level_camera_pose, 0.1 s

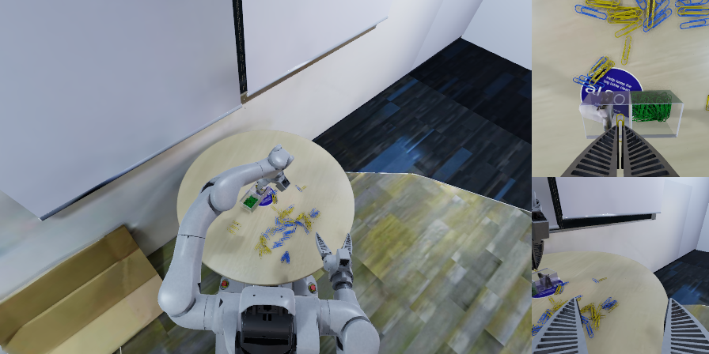R 276 1152 495, 3 34 94, 100 1 -4, 119. L -23 1213 768, -26 94 20, -60 1 -80, 4. Camera 1317, 0 83 56, 100 0 0
R569788374503534594600501496119 L494803442474594520440501420004

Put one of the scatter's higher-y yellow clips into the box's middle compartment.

L493806444474595519441500419005
